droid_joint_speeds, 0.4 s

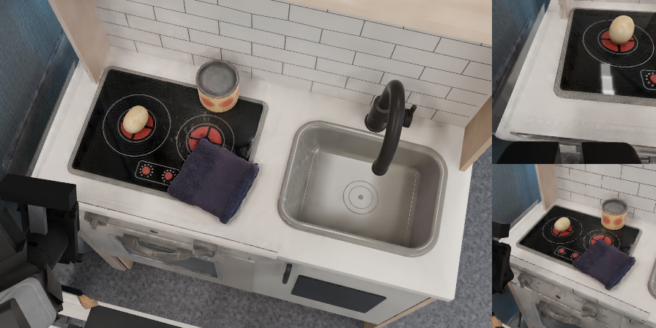R joints 45 81 13 22 30 27, 231 135 -34, 78 7 -62, 9 -100 0, 0. Camera 61 -181 874, 34 9 -94, 25 -97 0

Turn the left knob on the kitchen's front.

[0.01, 0.00, 0.00, -0.01, 0.03, 0.02, 1.00]
